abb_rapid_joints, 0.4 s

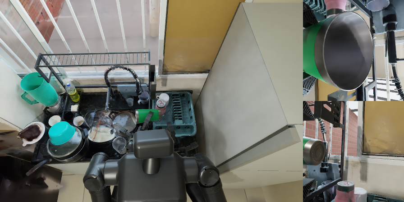R joints 50 -18 21 -139 -82 -13 9, 322 -110 282, 96 27 -1, 0 -4 -100, 100. L joints 34 0 -20 -132 74 12 7, 386 -10 278, 89 -45 -6, 2 -9 100, 80. Camera -107 0 1368, 48 -1 -88, -3 -100 0
T_ROB_R: MoveAbsJ [50.2,-18.3,20.8,-139.0,-82.1,-13.3,8.7], vmax, fine, tool0;
T_ROB_R: g_MoveTo 99.6;
T_ROB_L: MoveAbsJ [33.5,0.1,-19.9,-132.1,73.9,12.0,6.9], vmax, fine, tool0;
T_ROB_L: g_MoveTo 79.7;

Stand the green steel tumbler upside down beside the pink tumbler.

T_ROB_R: MoveAbsJ [49.7,-19.4,22.3,-139.1,-83.9,-14.1,9.2], vmax, fine, tool0;
T_ROB_R: g_MoveTo 99.4;
T_ROB_L: MoveAbsJ [28.3,0.3,-24.2,-126.8,77.8,9.6,5.8], vmax, fine, tool0;
T_ROB_L: g_MoveTo 38.4;
